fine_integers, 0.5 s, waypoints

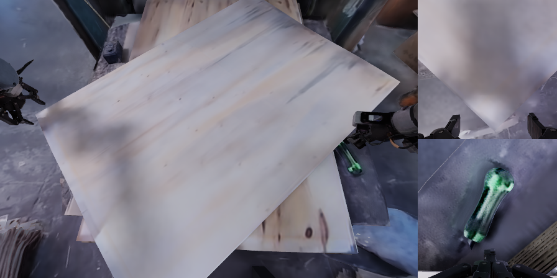R 649 -486 89, 13 12 -98, -67 74 0, 0. L 729 703 102, 0 0 -100, -100 7 0, 87. Camera 398 8 665, 39 2 -92, 3 -100 -1
64949,-48646,8915,-10719,27768,938,45,72865,70269,10210,-21473,22918,-25,8693

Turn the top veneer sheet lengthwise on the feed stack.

64757,-48815,9062,-10625,27805,934,1,72440,68619,7957,-21553,22904,13,8730
